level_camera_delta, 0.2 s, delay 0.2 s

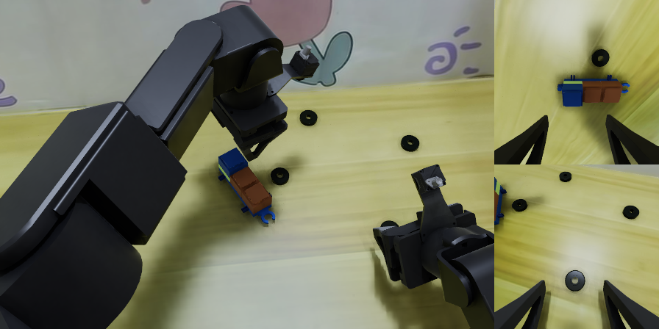R 200 717 360, -29 68 68, 93 2 37, 62. L -10 661 466, -5 100 -3, 54 1 -84, 61. Camera 755, 0 84 54, 100 0 0

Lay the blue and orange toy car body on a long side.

R500502501500499498501 L495523503496501504499
